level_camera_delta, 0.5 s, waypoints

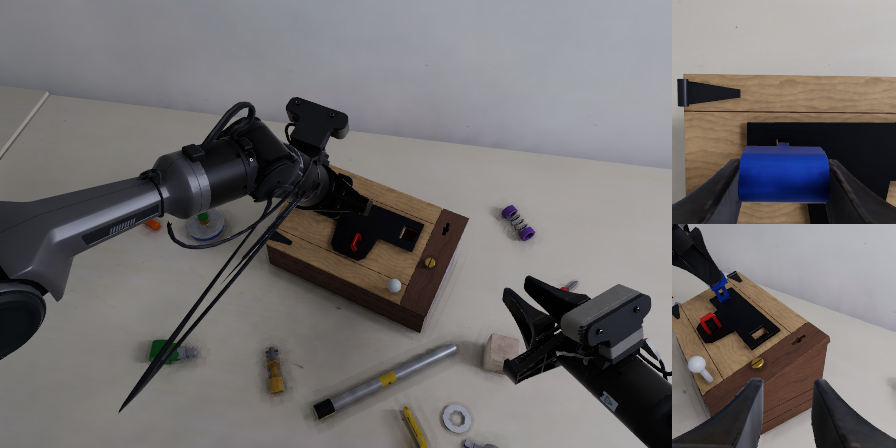R 215 523 290, -46 24 85, 88 0 47, 25. L -13 542 459, 28 82 50, 88 -1 -47, 44. Camera 697, 0 80 60, 100 0 0

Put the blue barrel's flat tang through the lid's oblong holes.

R500500500500500500499 L501507504500499500456
